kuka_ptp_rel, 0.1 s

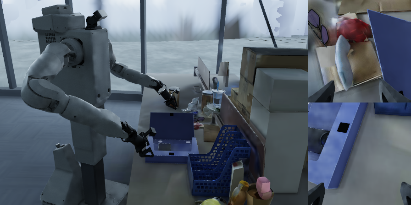R joints -72 -66 111 105 -88 -13 0, 532 -207 144, 42 56 -72, 58 -77 -26, 89. L joints -24 52 2 -115 72 37 -33, 476 437 153, 65 9 -76, 14 -99 0, 52. Torso joints -217. Base. Head 19 55. Camera 1027 -1393 884, -35 87 -34, 93 37 0

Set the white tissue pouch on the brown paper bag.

L: PTP_REL {A1 0.05, A2 0.03, A3 -0.91, A4 0.76, A5 0.76, A6 -1.72, A7 0.13}
L: GRIP(53.7)
